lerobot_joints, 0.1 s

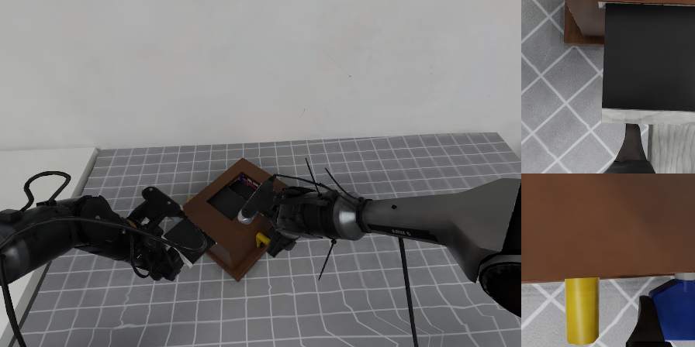R joints 51 117 -74 -35 38 25, 334 -6 54, 42 0 -91, 71 -62 33, 39. L joints -10 82 -36 -15 36 39, 249 225 98, 22 -20 -95, -65 -76 1, 45. Camera 11 38 597, 66 2 -75, 0 -100 -3
{"right_j1.pos": 51.5, "right_j2.pos": 117.5, "right_j3.pos": -74.0, "right_j4.pos": -34.5, "right_j5.pos": 38.0, "right_j6.pos": 25.2, "right_grip.pos": 40, "left_j1.pos": -9.8, "left_j2.pos": 81.9, "left_j3.pos": -35.9, "left_j4.pos": -15.0, "left_j5.pos": 35.7, "left_j6.pos": 39.3, "left_grip.pos": 45}

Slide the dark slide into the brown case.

{"right_j1.pos": 51.5, "right_j2.pos": 117.5, "right_j3.pos": -74.0, "right_j4.pos": -34.5, "right_j5.pos": 38.0, "right_j6.pos": 25.2, "right_grip.pos": 0, "left_j1.pos": -11.2, "left_j2.pos": 83.7, "left_j3.pos": -37.7, "left_j4.pos": -14.4, "left_j5.pos": 35.3, "left_j6.pos": 37.9, "left_grip.pos": 46}
